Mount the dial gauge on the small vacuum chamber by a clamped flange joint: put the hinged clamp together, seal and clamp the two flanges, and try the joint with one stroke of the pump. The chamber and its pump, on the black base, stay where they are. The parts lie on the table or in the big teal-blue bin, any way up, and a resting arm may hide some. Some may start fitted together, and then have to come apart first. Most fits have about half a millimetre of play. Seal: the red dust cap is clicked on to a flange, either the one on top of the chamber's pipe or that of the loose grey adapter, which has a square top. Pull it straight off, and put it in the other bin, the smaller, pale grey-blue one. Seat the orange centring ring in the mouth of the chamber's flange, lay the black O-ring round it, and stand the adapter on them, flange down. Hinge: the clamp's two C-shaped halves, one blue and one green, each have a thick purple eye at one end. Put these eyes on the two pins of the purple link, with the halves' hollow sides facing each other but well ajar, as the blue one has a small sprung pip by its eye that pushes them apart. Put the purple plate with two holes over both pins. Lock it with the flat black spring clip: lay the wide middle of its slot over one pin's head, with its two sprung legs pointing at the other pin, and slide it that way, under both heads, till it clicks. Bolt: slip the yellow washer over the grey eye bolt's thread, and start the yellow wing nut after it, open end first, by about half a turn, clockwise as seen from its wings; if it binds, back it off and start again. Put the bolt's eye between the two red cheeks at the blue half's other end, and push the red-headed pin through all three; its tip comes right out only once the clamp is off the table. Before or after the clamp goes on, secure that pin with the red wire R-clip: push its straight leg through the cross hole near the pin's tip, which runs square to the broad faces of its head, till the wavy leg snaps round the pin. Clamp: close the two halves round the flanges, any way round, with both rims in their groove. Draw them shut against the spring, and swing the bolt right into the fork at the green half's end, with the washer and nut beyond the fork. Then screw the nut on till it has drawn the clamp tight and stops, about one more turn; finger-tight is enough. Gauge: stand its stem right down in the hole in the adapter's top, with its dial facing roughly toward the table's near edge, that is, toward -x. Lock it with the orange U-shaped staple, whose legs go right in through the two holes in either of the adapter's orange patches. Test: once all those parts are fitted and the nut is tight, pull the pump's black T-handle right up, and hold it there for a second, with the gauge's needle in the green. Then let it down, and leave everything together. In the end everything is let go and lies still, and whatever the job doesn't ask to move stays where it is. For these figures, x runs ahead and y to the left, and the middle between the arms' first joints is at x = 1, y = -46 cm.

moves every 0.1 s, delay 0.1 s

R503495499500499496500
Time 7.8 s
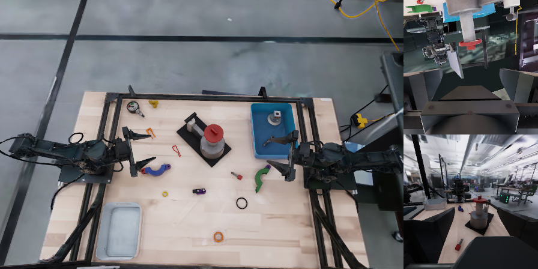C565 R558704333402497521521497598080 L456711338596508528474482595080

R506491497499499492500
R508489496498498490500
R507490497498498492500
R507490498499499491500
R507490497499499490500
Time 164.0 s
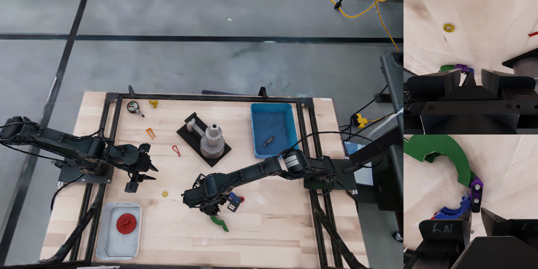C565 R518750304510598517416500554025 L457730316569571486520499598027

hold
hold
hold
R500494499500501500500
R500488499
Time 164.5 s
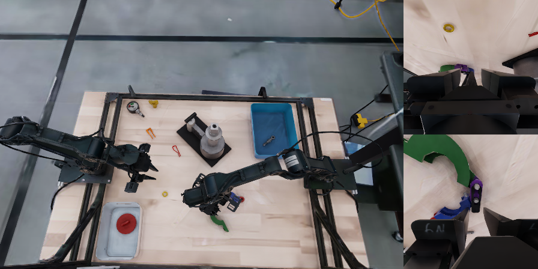C565 R518750304510598516416500554026 L457730316569571486520499598027

R499484499500502501500
R499483499
R499484499500502501500
R499488499
R499493498499509501500
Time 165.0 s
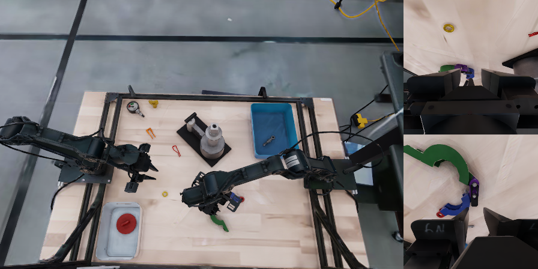C565 R517743304510598516417500556026 L457730316569571486520499598027

R498495498499517502500
R498497498499520503500
R498498498499520503500
R498499498499520503500
R498500497499520503500
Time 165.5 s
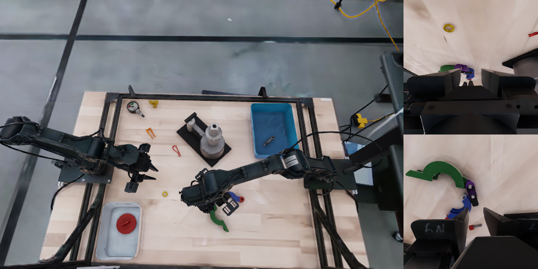C565 R517742302511599512439497579026 L457730316569571486520499598027

R498500498499520502500
R498500498499520502500
R498501498499520503500
R498502498499520503500
R497501497498520503500
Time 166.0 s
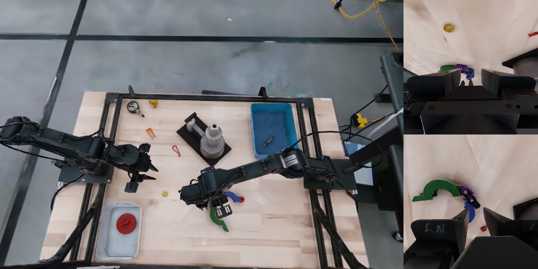C565 R517743301510599508466496594026 L457730316569571486520499598027

R497501498498520503500
R498502498499519503500
R498501498499519502500
R498501498499520502500
R497500498499520503500
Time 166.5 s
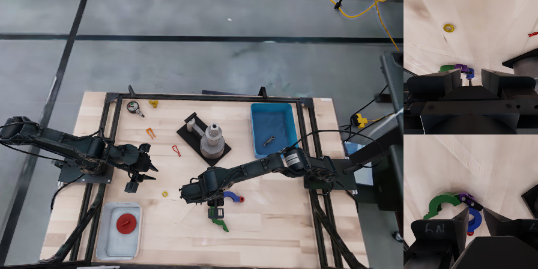C565 R516744300508600503504496600026 L457730316569571486520499598027

R498501498499520503500
R498501498499520503500
R497501498499520503500
R497501498499520503500
R498500497498520503500
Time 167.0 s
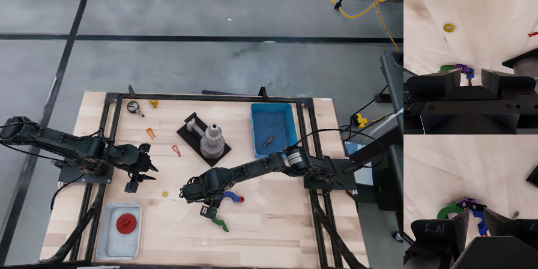C565 R515745299504600501535497594026 L457730316569571486520499598027

R498501498498519503500
R498500499499511502500
R499500500500504500500
hold
hold
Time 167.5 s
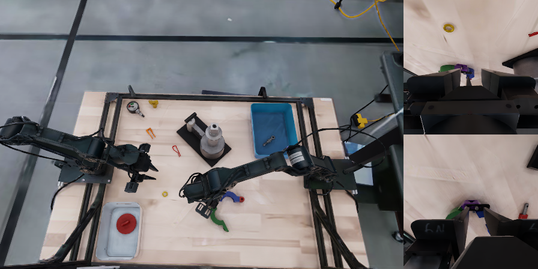C565 R514746298502600500553499585026 L457730316569571486520499598027

hold
R499498500
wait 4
R500500500500500500540
R500500500500500501540
R500500500500500500531
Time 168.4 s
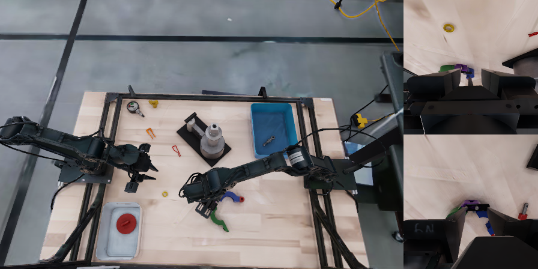C565 R514746298501600500553500585059 L457730316569571486520499598027

R500500500500500500511
hold
hold
hold
hold
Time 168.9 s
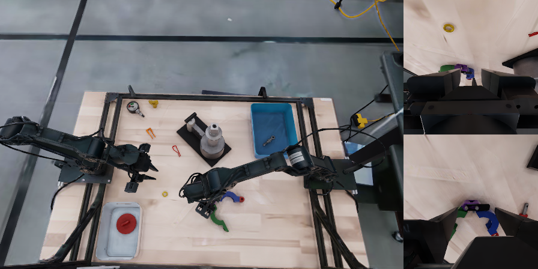C565 R514746298501600500553500585070 L457730316569571486520499598027

R500503500
R499505500
R500505500
R500505500
R500506500
R500505500
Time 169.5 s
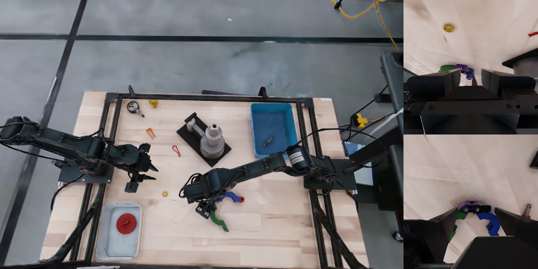C565 R514748298501600500553500585070 L457730316569571486520499598027

R501504500
R500503500
R500505500
R500506501
R500506500
